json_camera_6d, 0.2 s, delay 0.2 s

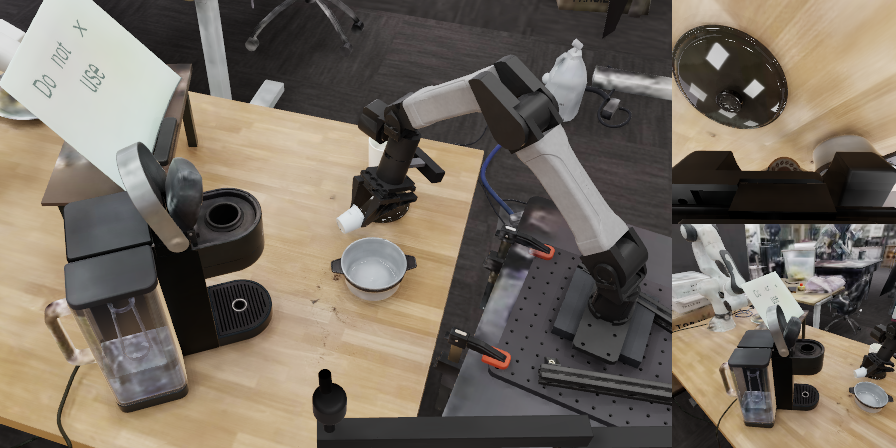R 46 -18 1354, -27 77 58, 51 62 -59, 39. Camera 1050, 0 -67 -74
{"arm": {"position": [0.046, -0.018, 1.354], "rotation": [0.815, -0.137, 0.563, 0.513, 0.620, -0.593], "gripper": 0.039}}

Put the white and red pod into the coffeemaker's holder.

{"arm": {"position": [0.025, -0.048, 1.286], "rotation": [0.625, -0.422, 0.657, 0.709, 0.658, -0.253], "gripper": 0.027}}
